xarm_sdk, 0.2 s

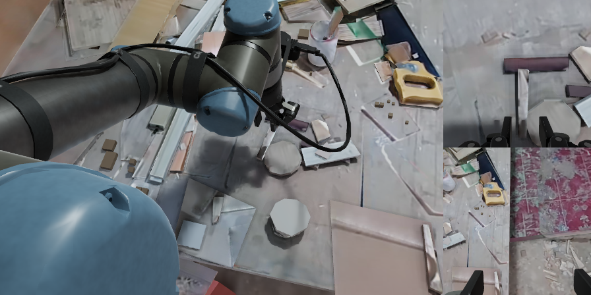R 372 -321 430, 47 2 -88, 1 -100 -2, 88. L 500 107 85, 9 -3 -100, -18 -98 1, 31. Camera 77 -2 767, 44 23 -86, 25 -96 -13
right.set_servo_cartesian([371.7, -321.0, 430.0, -178.9, -28.1, 0.2])
right.set_gripper_position(850)
left.set_servo_cartesian([500.4, 107.0, 85.4, 179.1, -5.2, -10.3])
left.set_gripper_position(299)

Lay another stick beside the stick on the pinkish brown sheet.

left.set_servo_cartesian([517.7, 103.1, 61.8, 179.2, -5.2, -10.3])
left.set_gripper_position(296)
